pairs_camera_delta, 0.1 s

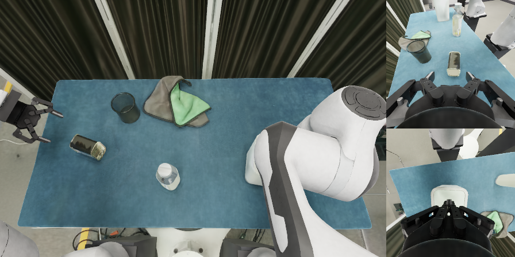R 259 90 651, 0 40 92, -99 -15 6, 1. L -472 0 794, 68 42 60, -26 91 -33, 85. Camera 869, 0 -39 -92

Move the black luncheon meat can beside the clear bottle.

R: position x=+0 y=+0 z=+0 grip=-1 | L: position x=-10 y=+10 z=+7 rotation rx=-2.9 ry=+0.5 rz=+2.4 grip=+1
